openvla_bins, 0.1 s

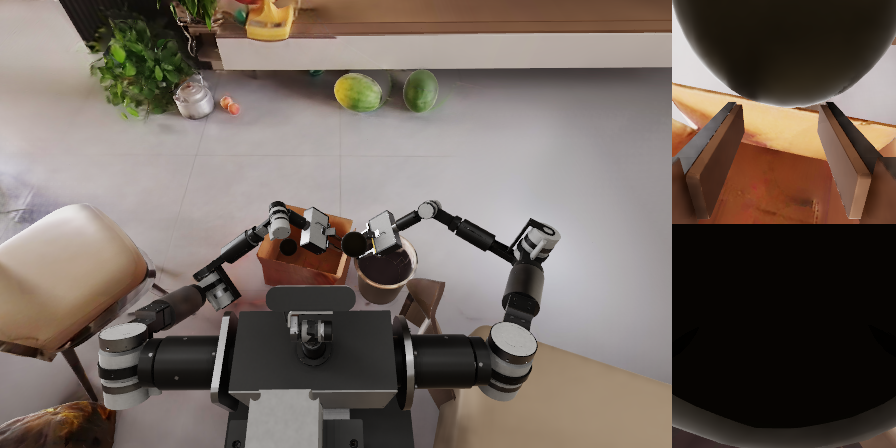R 82 90 1355, -75 46 48, -15 -82 55, 74. L 9 74 1342, 67 41 62, -6 86 -51, 36. Camera 1491, 1 -55 -84

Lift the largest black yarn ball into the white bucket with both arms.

140 134 128 128 119 121 255 141 135 125 128 131 117 125
